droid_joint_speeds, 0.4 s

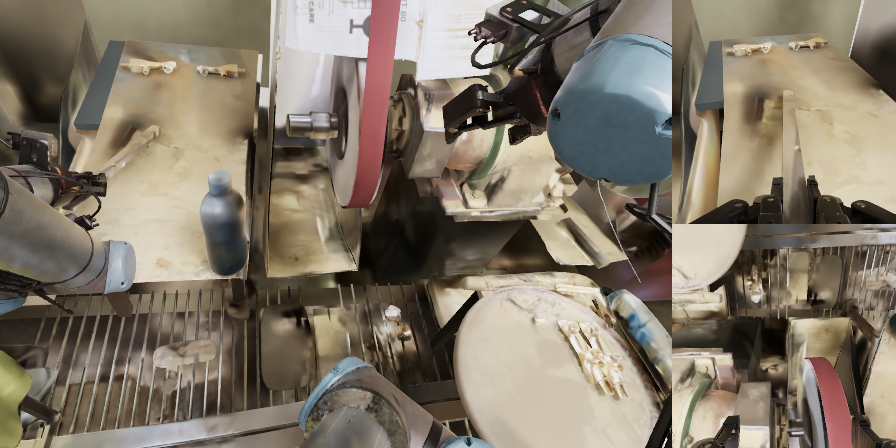R joints 46 -127 112 -95 -70 -41, 373 -279 424, 48 2 -88, -2 100 1, 88. L joints 91 -63 132 -210 -101 189, 594 322 101, 75 -18 -63, -23 -97 0, 21. Camera -6 5 722, 60 -20 -77, -12 -98 15

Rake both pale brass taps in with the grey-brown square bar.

[0.00, 0.00, 0.00, 0.00, 0.00, 0.00, 0.00, -0.01, -0.12, -0.05, 0.13, 0.02, -0.13, 1.00]
